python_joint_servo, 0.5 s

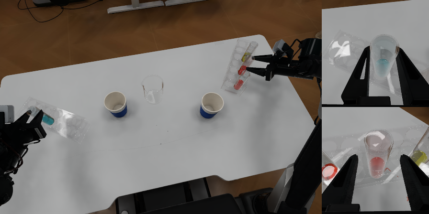R joints -28 129 -88 13 61 -53, 479 -423 97, 63 65 -42, 72 -70 1, 53. L joints 8 91 -34 -35 -16 6, 392 339 165, 90 -15 -41, -17 -99 0, 29. Camera 91 16 702, 42 -9 -90, -20 -98 0
right.servo_j([-0.485, 2.248, -1.537, 0.223, 1.069, -0.928])
right.gripper.move(0.053)
left.servo_j([0.138, 1.596, -0.593, -0.603, -0.286, 0.107])
left.gripper.move(0.029)

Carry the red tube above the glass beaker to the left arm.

right.servo_j([-0.454, 2.265, -1.521, 0.158, 1.056, -0.895])
right.gripper.move(0.012)
left.servo_j([0.149, 1.734, -0.440, -0.878, -0.287, 0.115])
left.gripper.move(0.000)
